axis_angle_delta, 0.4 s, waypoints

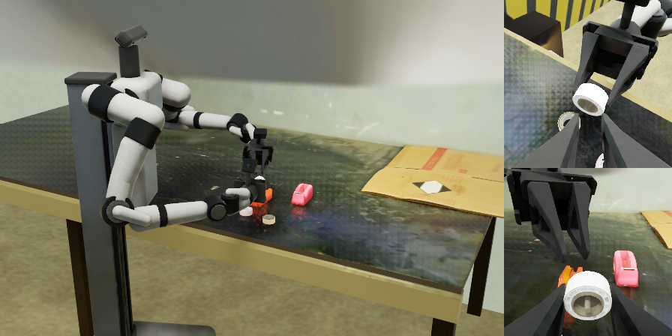R 371 69 138, 22 98 0, 98 -22 0, 35. L 366 118 159, 15 -89 -42, -98 -19 6, 19. Camera 552 -1685 830, -11 93 -34, 99 12 0

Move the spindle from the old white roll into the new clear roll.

right position: -1.6 0.0 0.2; rotation: 0.03 -0.01 1.00 8.4; gripper: 0.0
left position: -1.4 0.2 -0.6; rotation: -0.94 -0.30 -0.19 11.0; gripper: 1.9
